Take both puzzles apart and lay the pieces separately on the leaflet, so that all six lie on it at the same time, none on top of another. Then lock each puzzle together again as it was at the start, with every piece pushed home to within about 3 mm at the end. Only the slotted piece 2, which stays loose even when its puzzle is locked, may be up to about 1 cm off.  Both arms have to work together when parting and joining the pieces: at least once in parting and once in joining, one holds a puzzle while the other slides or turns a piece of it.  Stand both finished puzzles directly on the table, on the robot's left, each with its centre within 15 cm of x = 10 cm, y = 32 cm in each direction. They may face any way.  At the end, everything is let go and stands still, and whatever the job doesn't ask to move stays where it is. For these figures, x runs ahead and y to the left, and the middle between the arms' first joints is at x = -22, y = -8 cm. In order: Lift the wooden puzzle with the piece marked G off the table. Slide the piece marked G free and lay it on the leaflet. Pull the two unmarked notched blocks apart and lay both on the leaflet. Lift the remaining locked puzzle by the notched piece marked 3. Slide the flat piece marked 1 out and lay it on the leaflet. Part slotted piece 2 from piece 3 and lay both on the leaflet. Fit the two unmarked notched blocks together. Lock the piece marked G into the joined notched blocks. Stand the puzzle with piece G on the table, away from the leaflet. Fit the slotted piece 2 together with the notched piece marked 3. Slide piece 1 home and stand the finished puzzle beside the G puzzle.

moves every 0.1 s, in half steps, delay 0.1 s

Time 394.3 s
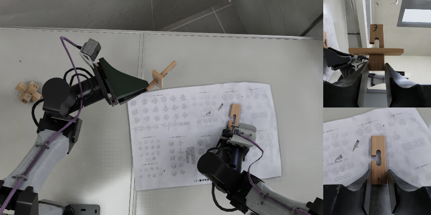C580 R547751281521539589597498477027 L487698299591502542500400503027

R470410519521498530490
R466402522522496534490
R451412528517486530490
R434424536513476529490
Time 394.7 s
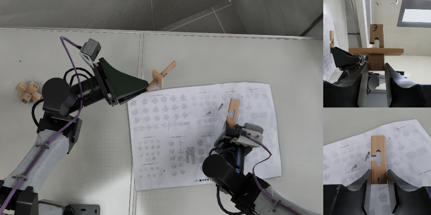C580 R544739283516533593597514478027 L487698299591502542500400503027

R414440544509464523490
R399448549508458519490
R405454547508458517490
R401460547509454513490
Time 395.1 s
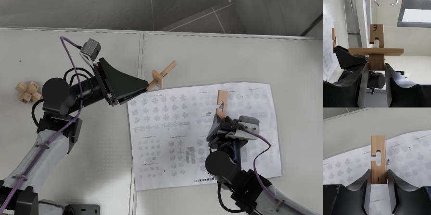C580 R533735288501532595597521492027 L487698299591502542500400503027

R397458548513450513490
R406456545513456513490
R400448545519452512490
R397442548523448511490
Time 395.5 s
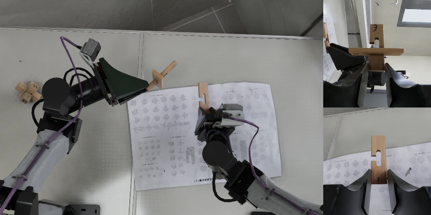C580 R523734293484532593597522509027 L487698299591502542500400503027

R410444542523456511490
R408440542529452511490
R402432543536450512490
R397430548541446510490
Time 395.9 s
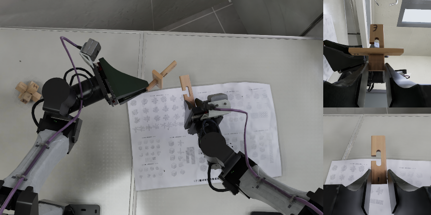C580 R513733299467526591594521528027 L487698299591502542500400503027

R397424548545444509490
R400418543551444508490
R408414538553446508490
R428422524545456509490
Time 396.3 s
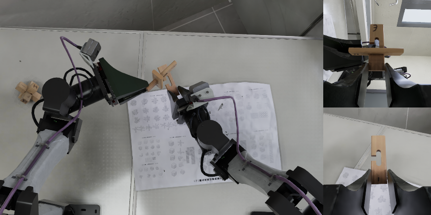C580 R500731306449515584586515549027 L487698299591502542500400503027

R437422517545460509490
R445424514543464509490
R451428515541468508490
R463428508539472506490
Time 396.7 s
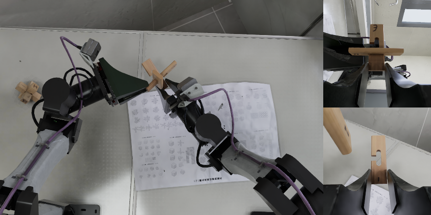C580 R493728308437506578578509562027 L487698299591502542500400503027

R470424499537474506490
R481424492531478507490
R489426489525482507490
R493428491521486508490
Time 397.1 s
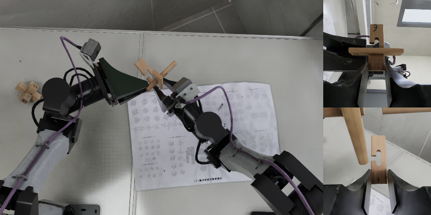C580 R491726308432502573573504568027 L487698299591502542500400503027

R497426492521490508490
R497428494519490508490
R497436494517490508490
R497444494517490506490
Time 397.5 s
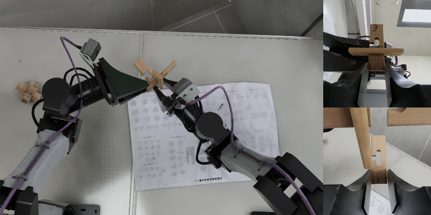C580 R491723308431500573573503568027 L487698299591502542500400503027

R497448494515490506490
R497448494515490506490
R497448494515490506490
R497446494515490506490
R497446494515490506490
R498452496515492506490
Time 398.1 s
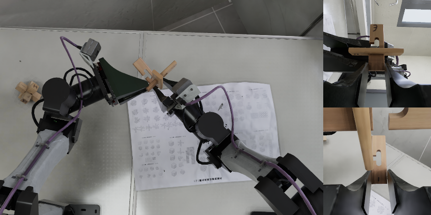C580 R491721307431499572572503569027 L487698299591502542500400503027

R500462496513494505490
R500464498513494505490
R500466498511494505490
R500464498511494505490
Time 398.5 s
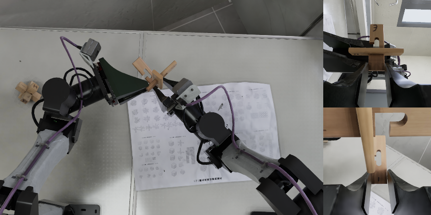C580 R491721307430498572572502570027 L487698299591502542500400503027

R500464498511494505490
R500464498511494505490
R500464498511494505490
R500464498511494505490
R500468498511496505490
R498476498509496505490
R498484498506498503490
